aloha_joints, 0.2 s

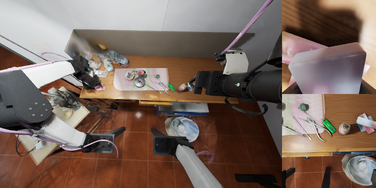R joints -14 73 89 -79 -6 -10, 271 -276 311, 46 0 -89, -3 -100 -1, 90. L joints 11 119 78 -49 0 -16, 366 298 23, 1 0 -100, 45 -89 0, 50. Camera 136 -45 579, 31 1 -95, 3 -100 0
[0.188, 2.073, 1.355, -0.847, 0.001, -0.282, 0.56, -0.240, 1.281, 1.556, -1.375, -0.107, -0.179, 1.00]

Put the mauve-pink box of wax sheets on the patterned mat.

[0.150, 2.026, 1.396, -0.949, -0.001, -0.281, 0.44, -0.240, 1.281, 1.556, -1.375, -0.107, -0.179, 1.00]
